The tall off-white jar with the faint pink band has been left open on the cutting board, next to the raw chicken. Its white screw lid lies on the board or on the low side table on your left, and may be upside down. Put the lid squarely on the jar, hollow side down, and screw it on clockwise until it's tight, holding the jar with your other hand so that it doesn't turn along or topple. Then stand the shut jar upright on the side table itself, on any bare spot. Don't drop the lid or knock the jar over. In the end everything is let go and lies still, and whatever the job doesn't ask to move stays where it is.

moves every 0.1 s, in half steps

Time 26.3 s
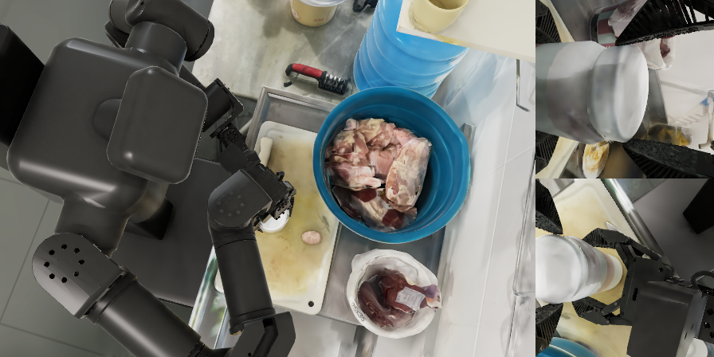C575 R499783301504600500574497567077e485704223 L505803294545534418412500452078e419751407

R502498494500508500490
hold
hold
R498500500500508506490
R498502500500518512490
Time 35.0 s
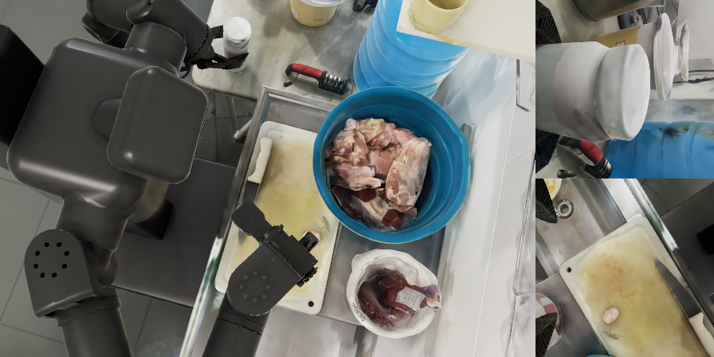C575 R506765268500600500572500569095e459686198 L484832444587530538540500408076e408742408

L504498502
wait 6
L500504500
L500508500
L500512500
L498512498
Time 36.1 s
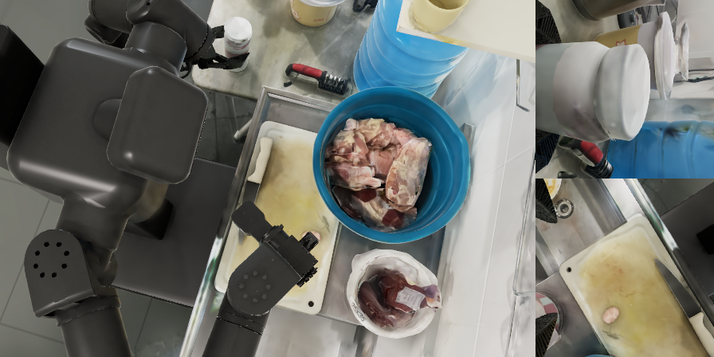C575 R506765268500600500572500569095e459686198 L485834444588530538540500408076e410744407

L498512498
L498512498
L498514498
L498514498
L498514498
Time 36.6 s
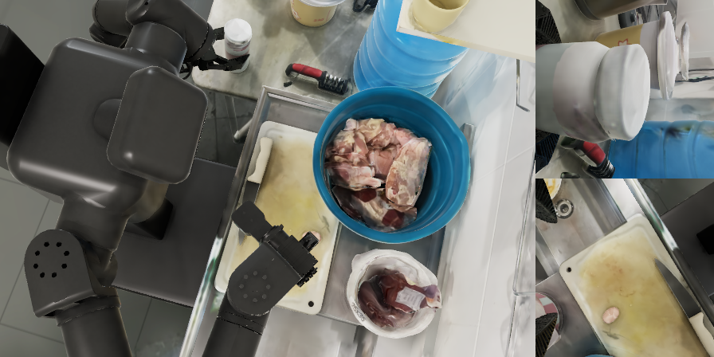C575 R506765268500600500572500569095e459686198 L485835444588529538540500408076e411747405

L500500500500500500490
L500500500
hold
hold
L496502502500498502520
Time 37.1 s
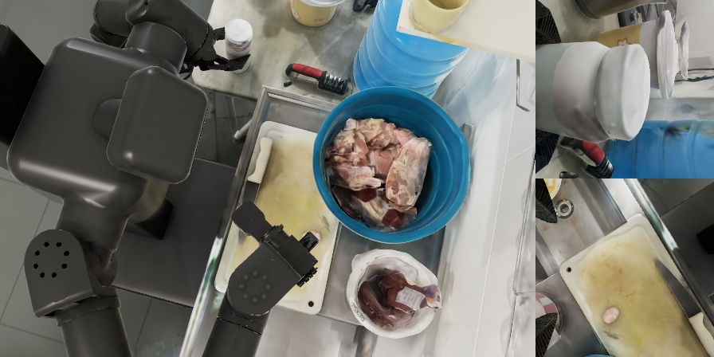C575 R506765268500600500572500569095e459686198 L486835444588528538539500408076e411747405

L496502502498498504520
L476494491498500504517
L453486479500500502509
L435484474
L435484472
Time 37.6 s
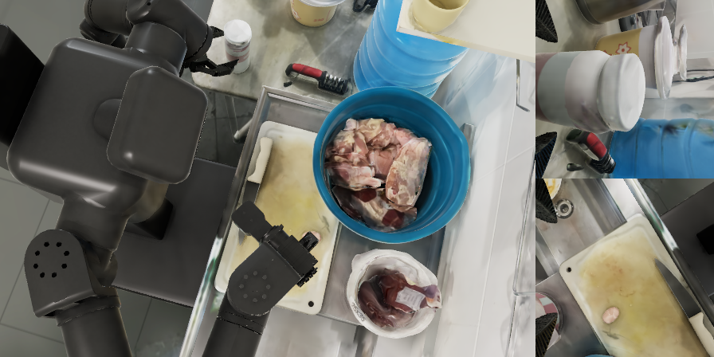C575 R506765268500600500572500569095e459686198 L479832441588529538540500408096e407743405

L441484476
L462490485
L451478481
L433460472
L445476480
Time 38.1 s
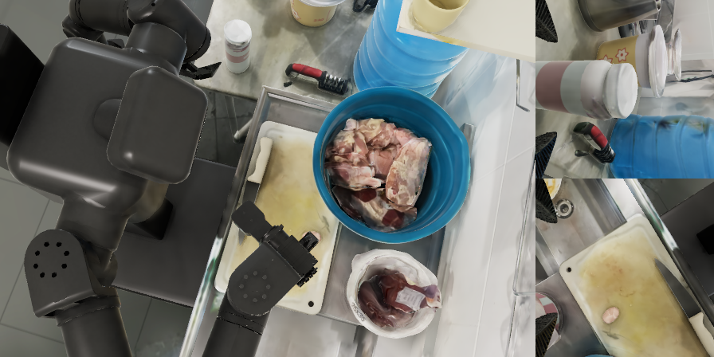C575 R506765268500600500572500569095e459686198 L466826435588529538540500408096e400738402

L476494495
hold
hold
hold
hold
hold
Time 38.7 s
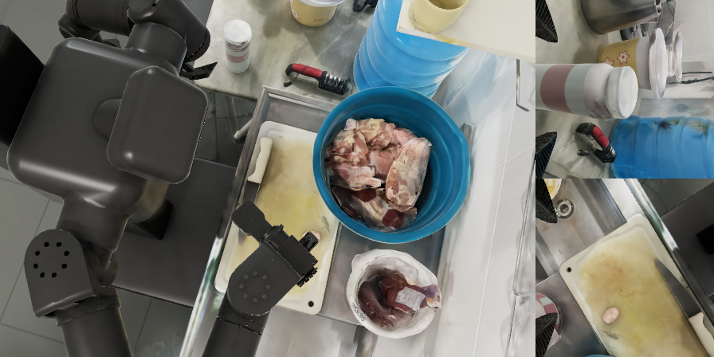C575 R506765268500600500572500569095e459686198 L463825435587530539540500408096e398736402

hold
hold
hold
hold
hold
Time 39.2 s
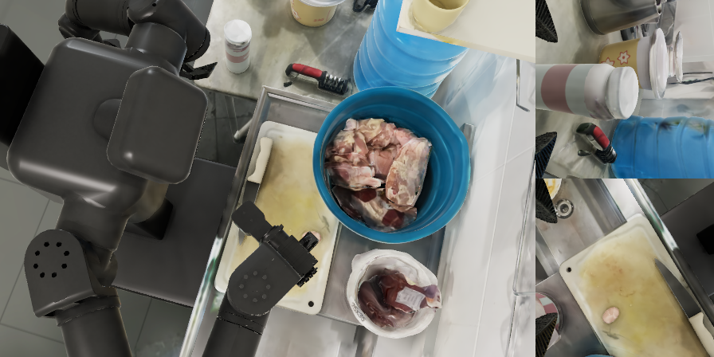C575 R506765268500600500572500569095e459686198 L463825435587530539540500409096e398736402

hold
hold
hold
hold
hold
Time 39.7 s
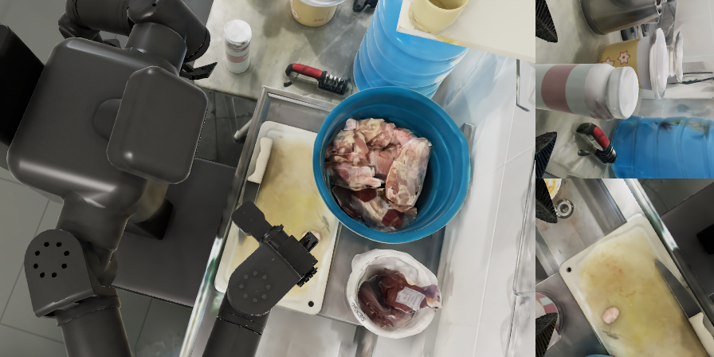C575 R506765268500600500572500569095e459686198 L463825435587530539540500409096e398736402

done
